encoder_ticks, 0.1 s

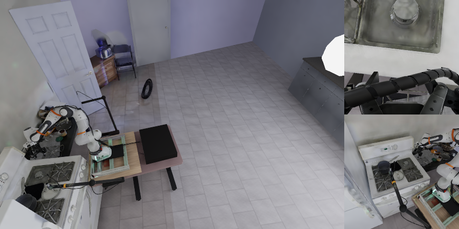R joints -77 39 69 -120 -18 130 -88, 557 -42 73, 0 37 -93, 100 -2 -1, 82. Camera -526 1364 1767, -19 -69 -70, -96 26 0
1174,2486,2834,678,1844,3530,1043,82

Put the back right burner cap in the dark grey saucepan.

1247,2471,2833,638,1855,3619,1146,81
